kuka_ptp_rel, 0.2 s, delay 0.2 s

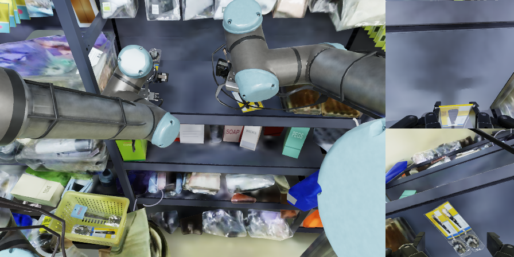R joints 100 -90 114 -137 -104 28, 533 -154 438, 42 -17 -89, 36 93 -1, 87. L joints 51 -76 120 -169 -61 -25, 634 147 379, 70 6 -71, 3 99 11, 43. Camera -112 -6 958, 67 0 -75, 0 -100 0

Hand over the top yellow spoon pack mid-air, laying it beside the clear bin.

R: PTP_REL {A1 -2.36, A2 5.69, A3 8.55, A4 -16.70, A5 -2.58, A6 -1.77}
R: GRIP(87.6)
L: PTP_REL {A1 2.48, A2 2.92, A3 -0.53, A4 -3.18, A5 -1.55, A6 2.05}
L: GRIP(4.0)
